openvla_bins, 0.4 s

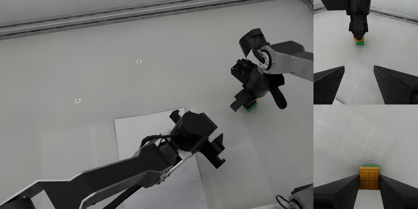R 272 -15 761, 12 34 93, 77 -63 13, 32. L 145 62 673, 64 -22 74, 63 70 -34, 52. Camera 722, 0 -44 -90

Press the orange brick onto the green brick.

135 129 128 129 124 132 0 128 128 128 128 128 128 150
